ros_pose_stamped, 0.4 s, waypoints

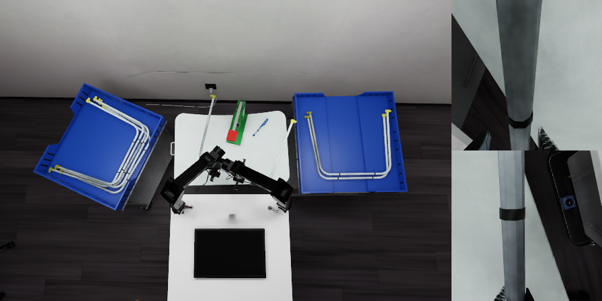R 170 -60 146, -4 -12 -99, -94 35 -1, 13. L 209 55 147, -13 -27 -96, 94 -35 -3, 36. Camera 6 3 1712, 20 1 -98, -3 -100 -2
right_pose: {position: {x: 0.1704, y: -0.0602, z: 0.1461}, orientation: {x: 0.569, y: -0.820, z: 0.040, w: 0.050}}
right_gripper: {position: 0.0128}
left_pose: {position: {x: 0.2093, y: 0.0551, z: 0.1465}, orientation: {x: 0.811, y: 0.566, z: -0.130, w: 0.073}}
left_gripper: {position: 0.0360}

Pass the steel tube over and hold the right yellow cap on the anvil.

right_pose: {position: {x: 0.1703, y: -0.0604, z: 0.1459}, orientation: {x: 0.569, y: -0.820, z: 0.041, w: 0.050}}
right_gripper: {position: 0.0000}
left_pose: {position: {x: 0.2114, y: 0.0525, z: 0.1405}, orientation: {x: 0.811, y: 0.565, z: -0.126, w: 0.078}}
left_gripper: {position: 0.0000}
